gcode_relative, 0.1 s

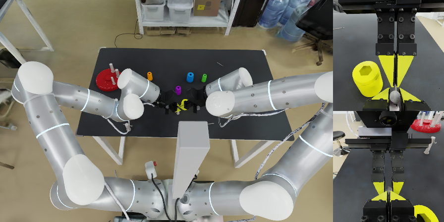R 460 -52 73, 1 71 -71, 100 -1 0, 2. L 461 -27 49, -1 -70 -71, -100 1 0, 13. Camera -85 8 969, 50 3 -87, 4 -100 -1

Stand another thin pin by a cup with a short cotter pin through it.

T1 G91 G1 X0.2 Y2.3 Z0.0 A0.0 B0.0 C0.0 S0.0
T2 G91 G1 X0.0 Y0.0 Z0.0 A0.0 B0.0 C0.0 S0.0
